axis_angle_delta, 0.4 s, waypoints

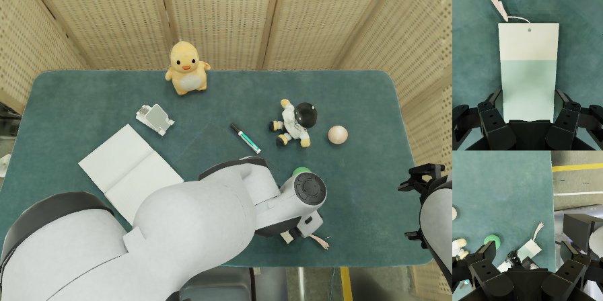R 345 -371 343, -2 0 -100, -100 1 2, 85. L 370 -174 28, 0 0 -100, -67 75 0, 66. Camera 233 -6 881, 36 1 -93, 9 -100 2

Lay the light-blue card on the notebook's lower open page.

right position: 0.0 0.0 0.0
left position: 1.9 13.6 4.5; rotation: -0.01 0.01 1.00 20.2; gripper: 2.6
